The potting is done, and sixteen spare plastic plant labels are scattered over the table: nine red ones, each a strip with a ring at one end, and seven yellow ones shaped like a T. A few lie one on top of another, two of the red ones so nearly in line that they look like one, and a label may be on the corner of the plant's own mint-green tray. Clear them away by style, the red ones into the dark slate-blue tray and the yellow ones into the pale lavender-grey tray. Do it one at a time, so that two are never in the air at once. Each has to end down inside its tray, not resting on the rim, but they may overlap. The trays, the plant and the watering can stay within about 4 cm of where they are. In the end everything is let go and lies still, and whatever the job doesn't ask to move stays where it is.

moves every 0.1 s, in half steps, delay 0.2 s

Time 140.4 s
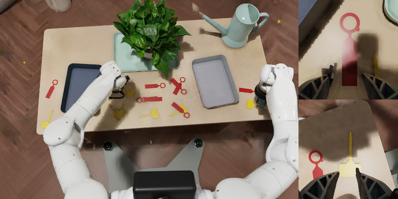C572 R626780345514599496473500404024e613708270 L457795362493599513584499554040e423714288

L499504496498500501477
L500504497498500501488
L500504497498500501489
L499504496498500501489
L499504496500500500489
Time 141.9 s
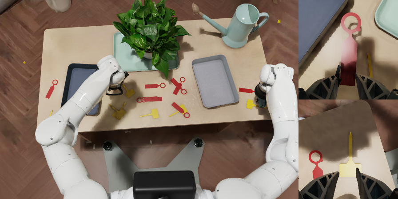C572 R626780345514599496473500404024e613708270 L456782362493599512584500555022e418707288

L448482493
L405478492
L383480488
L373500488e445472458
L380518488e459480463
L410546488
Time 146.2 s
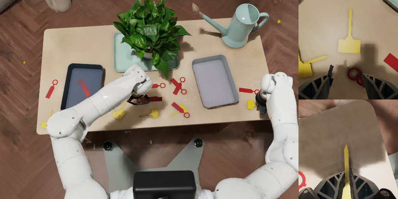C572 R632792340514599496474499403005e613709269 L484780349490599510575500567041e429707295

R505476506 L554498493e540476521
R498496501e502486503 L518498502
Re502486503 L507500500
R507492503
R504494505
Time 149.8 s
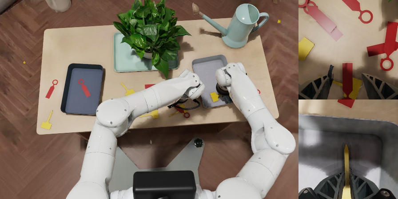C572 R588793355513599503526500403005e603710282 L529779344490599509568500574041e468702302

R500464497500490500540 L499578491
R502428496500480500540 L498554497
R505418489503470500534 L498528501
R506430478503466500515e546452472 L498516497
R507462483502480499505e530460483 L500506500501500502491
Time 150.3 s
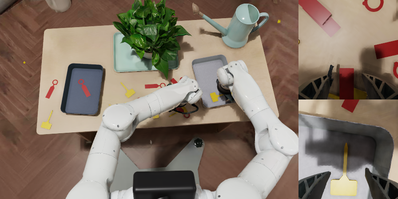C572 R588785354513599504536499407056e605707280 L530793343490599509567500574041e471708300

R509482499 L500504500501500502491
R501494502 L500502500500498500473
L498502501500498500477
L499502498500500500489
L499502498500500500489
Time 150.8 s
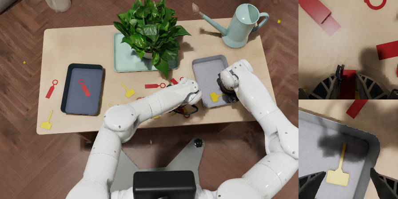C572 R588778351513599506547500412065e610702278 L530795343489599510567500574022e472708299

L499502498500500500489
hold
L499486498
L499470498
L501438502
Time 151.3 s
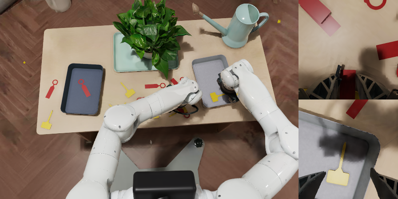C572 R588778351513599506547500412065e611701277 L530794343489599510567500574022e471708299

Re504484502 L501416502
Re504484502 L502444503
R506496501 L503482500
hold
hold
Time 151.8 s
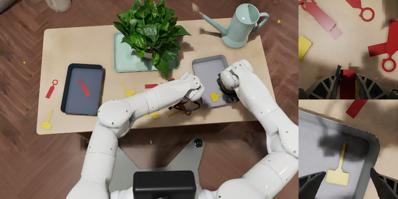C572 R588778351512599506547500412065e611700278 L530782343489599510567499574022e468702302

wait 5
R473502493 L468490503
R447502484 L436482507
R407504473 L391482517
R379506466 L368484516
R364508462 L355490518
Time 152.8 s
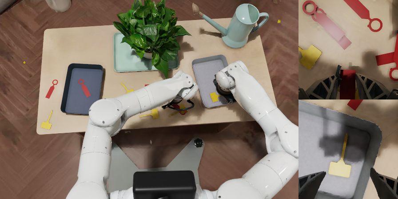C572 R581778349513599507545500411065e610700279 L520780344489599510567500574022e458701302

R365508459 L358492516
R370506460 L358494516
R375506464 L357496517
R404504473e458492538 L357498517
R432502480e469482532 L357498517e418498448
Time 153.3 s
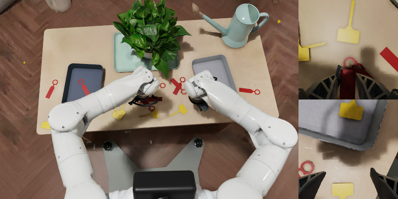C572 R550779340513599507545500411065e601704286 L483779348489599509567500574022e428699297

R470496497 L357496517e427500447
R487498499 L357498517
L355498518
Re499476508 L351500519
Re500472510 L351504519
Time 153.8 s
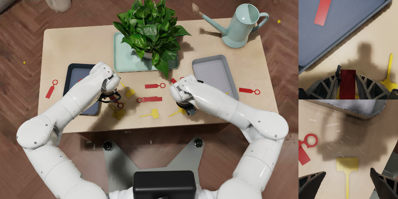C572 R539779337513599506547500411065e596702291 L446778351490599509568500574022e409697284

R503494508 L352508520
R498496504 L387540515e494522485
R498500501 L420570508e509536499
L466570500
L486552501
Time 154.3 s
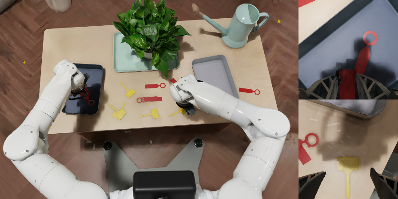C572 R539779337512599507547500412065e595699293 L413784356489599510567500574022e402697277

Re500488503 L500530500
Re500488503 L499510498
R502498503
hold
hold
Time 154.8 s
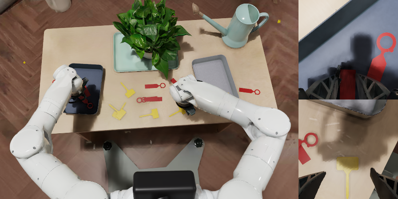C572 R539779337512599506547500412065e595698293 L410793355490599510567500575022e404701278

hold
hold
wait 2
R504540502 L500502500498500501516
R510582503 L500502500498500501516
R510582493 L504474499500500500511
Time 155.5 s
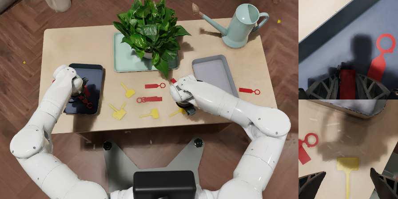C572 R539780338512599507547501412065e595698293 L410793356489599510567500574024e404700278

R503558490 L506448498
R498530497 L537438500498524497511
R499518496e498518494 L565444498495548494511
R499508498500500500491e501514494 L576466497495562494506
R499506496498500501491 L570484494495566494500
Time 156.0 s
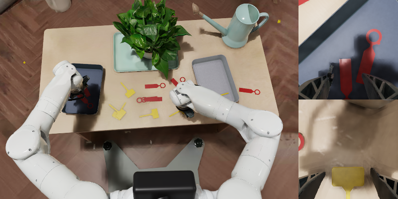C572 R540794338513599507547500412065e593704292 L415784355491599509576501566044e402698277

R500504497500500500473 L569496492497568492500
R500502500500500500477 L567498494498568494500
R500486497500500500488 L572500490500566493500
R500472497500500500489 L580498492501566492500
R501440502500500500489 L569498492500550493500
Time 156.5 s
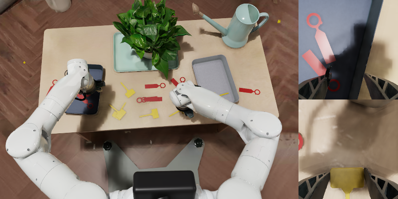C572 R540795337512599507547500412047e593705292 L432780354502600508600497509048e403695279

R501416502 L545500490500538500500
R499442506 L520504490500518503500
R499480506 L507502493
hold
hold
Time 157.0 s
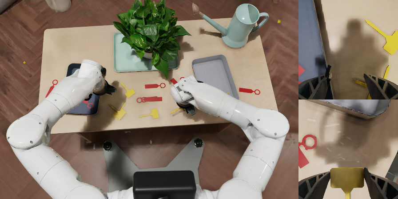C572 R539782338512599507547500412047e596700292 L445780353509599507597493476048e406687284

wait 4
R527490513 L526500498500512497500
R553480526500504500490 L551500495502526496500
R592478549501514502490 L571498493504548495500
R616482565500520500490 L573498492505562494500
R630490571502524499490 L567500491507566493500
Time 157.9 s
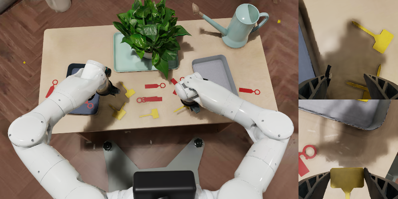C572 R546780340512599506546500411047e598699291 L452780352512599507592491462048e408686286

R627494571502524499490 L563500492509566491500e525468521
R627506566502524499490 L560500491511566492500e529460523
R621516565503522500490e491522501 L556500492513566493500
R590546546500516500490e479538505 L561502488513564493500
R554576523498512501490 L567500491514564492500
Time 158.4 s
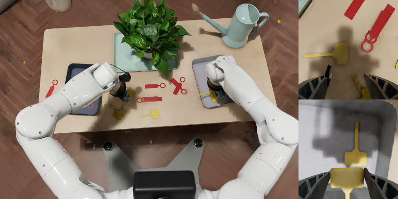C572 R578779358513599505529500404047e602697288 L469779351524597506553492415048e414680291

R517572507 L562500490511548495500
R506552501 L550500494508532497500
R497528500 L526500496504516499500
R499512498 L506500498e500510500
Le496510498
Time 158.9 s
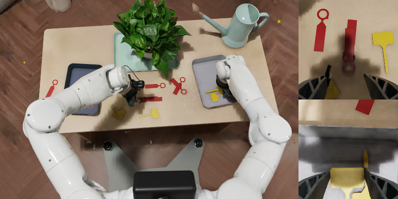C572 R588792363513599503522501402047e598704289 L484779349531595504512500401048e420677295

L504500499
hold
hold
hold
hold
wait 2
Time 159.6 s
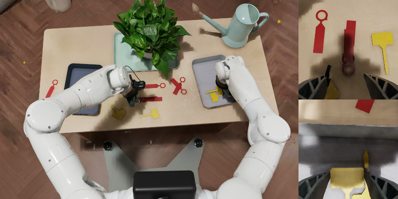C572 R588793363513599503522500402047e597705289 L484779349531595504511500401048e420679295

hold
R500500500500500500516 L509538499
R500500500500500500516 L517578500500502500500
R497476500500500500511 L512576496
R493450497 L500554500
R483444497496472505505 L495530504
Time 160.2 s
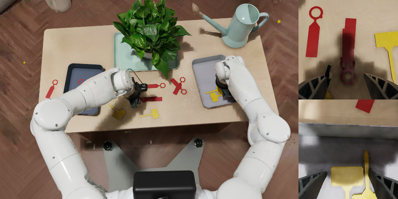C572 R588792362513599503522500403061e598704289 L487790349531595503510500401048e423683297

R474452494493446510505 L497516500
R471466491493438510500e508498494 L498506501500500500491
R473476493494436512500e505502494 L498506501500500500491e496510498
R470488489495436514500 L497504500500500500473e495510496
R470490489497436512500 L500500500499500498478
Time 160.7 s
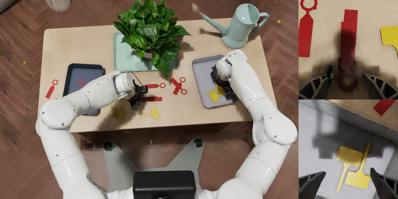C572 R582782361506600502558498419065e600701288 L487794349531595503510500401042e425687298

R470488489498436511500 L498484501500500500489
R469490491501436512500 L498470501500500500490
R467492489501444512500 L501438502502500499490
R467494489501452509500 L500418500502500499490
R481496494501474504500 L504442502
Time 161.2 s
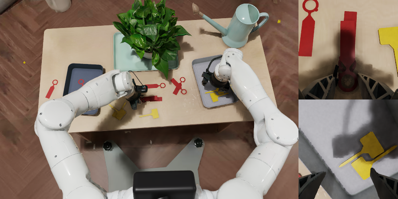C572 R573780358494600499594505467065e601700288 L486790349530595503510500401028e423686297

R495498496501494502500 L503482500
L501500494
hold
hold
hold
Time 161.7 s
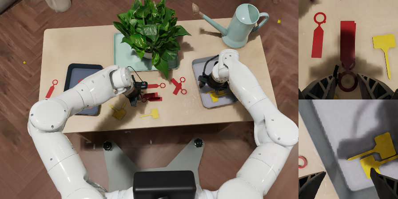C572 R570780356491600499598508483065e602700287 L487781350531595504510501400028e420680295

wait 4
R470500489500486503500 L467492502500496500490
R439500477500470507500 L434484504498492501490
R413500469504446512500 L389486506500482503490
R405500465506428515500 L365488504501476502490
R421492466512418513500e480378537 L351494502500470500490e425508431
R421488463513408515500e479414525 L352496503500468500490e434516432
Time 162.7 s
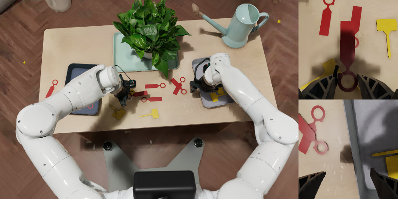C572 R557781352484599498599516506065e601697288 L470779350530595506519500402028e412679289

R418490455514402517500e483448517 L355498504500464500490
R412494450516398518500e482464516 L353498508500464500490
R411496448518398522500 L353504505500468500490
R413498452520404520500 L351510506502470499490
R420498457521414519500 L384540503500478500490e489534481
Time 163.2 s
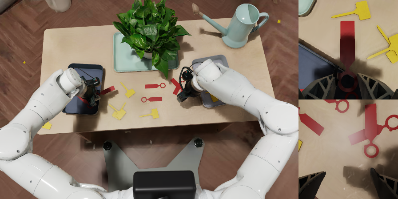C572 R538780346472596497570522568065e598683293 L432778351527595514547500412028e398681274

R424498463523426518500 L414568500500484500490e501544502
R418498465524432517500 L461564501500494500490
R410500461526430518500 L482552503
R421500466519448513500 L500528503
R437502471511466509500 L497510500
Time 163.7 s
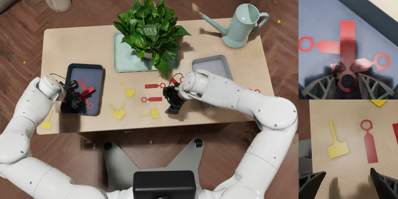C572 R514779336457590492494506600065e593680297 L411791351525595518558500419028e396687271

R465502486506482505500e492514506
R488502494e502514499
hold
hold
hold
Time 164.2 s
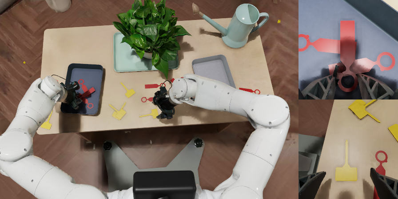C572 R506779332455589491479500598065e590681299 L410792351525595518559500419028e397688272

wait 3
R496542498 L500500500500500500517
R492584496 L500500500500500500517
R496582491 L506474501500500500511
R498558494 L510448503
R498532501 L551438513502516496500
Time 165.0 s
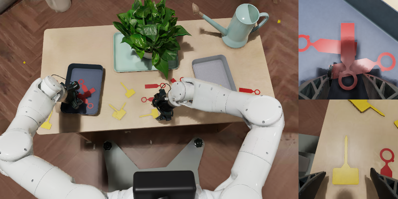C572 R506789332455589491479500598065e587686300 L410791351525595518559500419043e397688273

R500518500 L588442520501532492500
R498508501500500500491 L620460527502550489500
R498506501502500499491 L628478531505558486500
R498502501502500499473 L623490530505554486500e548526557
R498502501500500500477e503508498 L612492525505548486500e549532551
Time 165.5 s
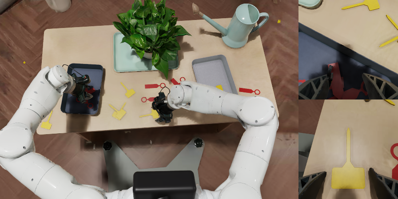C572 R506795332455589491480500598058e586690300 L434779356537592510529498404043e401685278

R498486501500500500488e508502497 L587492521503532488500
R501472502500502500489 L559494517503516493500
R500438503500500500489 L525500507502506499500
R500414503 L508500501
R497440510
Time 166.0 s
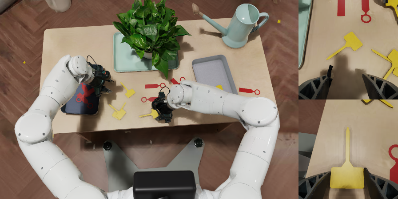C572 R506791331456589490480501598047e587689300 L452777361545589502504500400043e410688287

R497478507
hold
hold
hold
hold
